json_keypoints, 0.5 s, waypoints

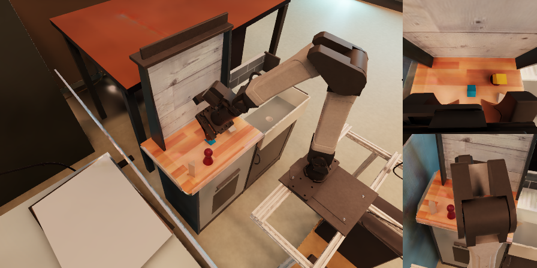R 337 116 60, 56 3 -83, 3 -100 -1, 55. Camera -52 532 735, 48 -43 -76, -67 -74 0
{"arm": {"points": [270.1, 113.0, 159.8, 335.8, 153.8, 60.6, 338.2, 78.9, 59.8]}}

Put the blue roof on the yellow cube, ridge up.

{"arm": {"points": [275.2, 110.6, 129.2, 340.3, 147.3, 28.1, 340.5, 72.3, 28.9]}}
